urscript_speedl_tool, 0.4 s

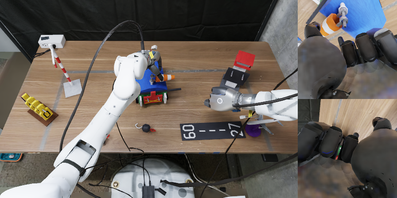R 290 706 431, 29 64 71, 92 0 -39, 41, tips -84 -138 224, -81 -189 225, -38 -138 130, -17 -140 127, 0 -150 119. L 47 674 554, 18 98 -9, -11 11 99, 52, tips -61 140 221, -61 203 221, -22 148 125, -2 150 121, 15 159 110. Camera 869, 0 85 53, 100 0 0

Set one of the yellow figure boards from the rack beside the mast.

speedl(in_tool([0.000, 0.000, 0.000, 0.00, 0.00, 0.00]), a=5) # right
rq_move(147) # right
set_thumb([0.000, 0.000, 0.000]) # right
set_index([0.000, 0.000, 0.000]) # right
set_middle([0.000, 0.000, 0.000]) # right
set_ring([0.000, 0.000, 0.000]) # right
set_little([0.000, 0.000, 0.000]) # right
speedl(in_tool([0.153, -0.027, -0.052, -0.17, 0.32, -0.10]), a=5) # left
rq_move(109) # left
set_thumb([0.000, 0.000, 0.000]) # left
set_index([0.000, 0.000, 0.000]) # left
set_middle([0.000, 0.000, 0.000]) # left
set_ring([0.000, 0.000, 0.000]) # left
set_little([0.000, 0.000, 0.000]) # left
